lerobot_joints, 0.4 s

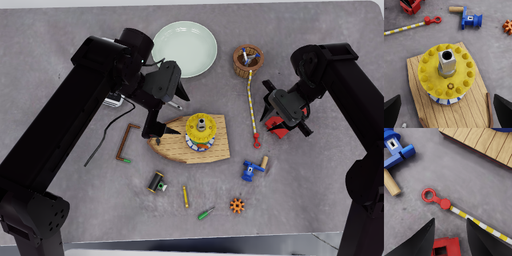R joints 6 132 111 -82 -26 -121, 390 -189 62, -26 43 -87, 83 55 3, 30. L joints -22 124 118 -76 38 79, 376 39 161, -16 -63 -76, -97 24 0, 84. Camera 148 13 748, 32 0 -95, 0 -100 0
{"right_j1.pos": 6.3, "right_j2.pos": 131.5, "right_j3.pos": 111.3, "right_j4.pos": -81.6, "right_j5.pos": -26.3, "right_j6.pos": -120.8, "right_grip.pos": 35, "left_j1.pos": -22.1, "left_j2.pos": 123.5, "left_j3.pos": 118.1, "left_j4.pos": -75.8, "left_j5.pos": 38.5, "left_j6.pos": 79.1, "left_grip.pos": 95}

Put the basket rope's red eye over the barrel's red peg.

{"right_j1.pos": 6.2, "right_j2.pos": 131.5, "right_j3.pos": 111.3, "right_j4.pos": -82.7, "right_j5.pos": -26.0, "right_j6.pos": -121.1, "right_grip.pos": 33, "left_j1.pos": -22.1, "left_j2.pos": 123.5, "left_j3.pos": 118.2, "left_j4.pos": -75.8, "left_j5.pos": 38.5, "left_j6.pos": 79.1, "left_grip.pos": 96}
